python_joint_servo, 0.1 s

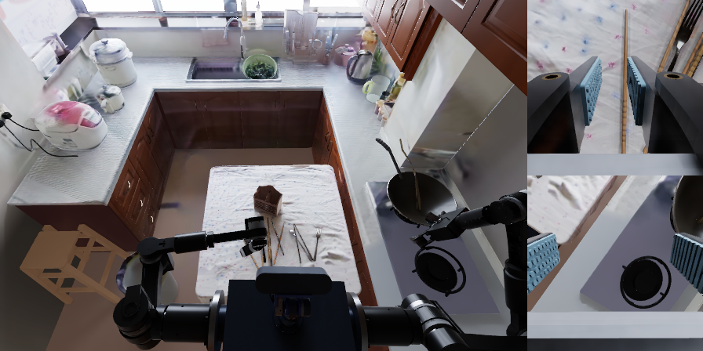R joints 53 -2 -109 101 123 -20, 304 -497 477, 32 0 -95, 61 -77 20, 84. L joints 11 76 -93 120 -94 71, 373 135 122, 31 16 -94, 50 -87 1, 21. Camera -127 60 1338, 62 1 -79, 1 -100 0
right.servo_j([0.919, -0.032, -1.896, 1.763, 2.139, -0.345])
right.gripper.move(0.084)
left.servo_j([0.191, 1.325, -1.632, 2.100, -1.643, 1.233])
left.gripper.move(0.021)

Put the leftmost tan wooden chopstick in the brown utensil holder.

left.servo_j([0.342, 1.425, -1.550, 2.240, -1.627, 1.222])
